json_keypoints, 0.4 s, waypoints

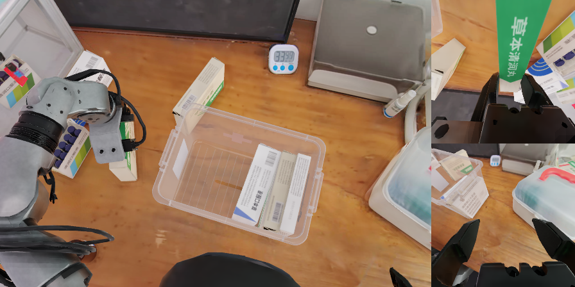R 172 -269 190, 72 36 -59, 40 -92 -8, 82. L 328 285 106, 23 12 -96, -37 93 3, 32. Camera 111 31 722, 32 8 -94, 23 -97 0
{"right": {"points": [85.6, -312.6, 260.9, 151.8, -222.6, 193.7, 192.0, -315.8, 185.6]}, "left": {"points": [300.2, 270.1, 222.0, 318.8, 308.6, 106.9, 337.8, 260.7, 105.5]}}

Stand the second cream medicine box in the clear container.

{"right": {"points": [85.6, -312.6, 261.0, 151.7, -222.7, 193.7, 191.9, -315.8, 185.7]}, "left": {"points": [280.6, 214.5, 374.7, 313.0, 223.4, 259.1, 316.7, 203.8, 260.3]}}
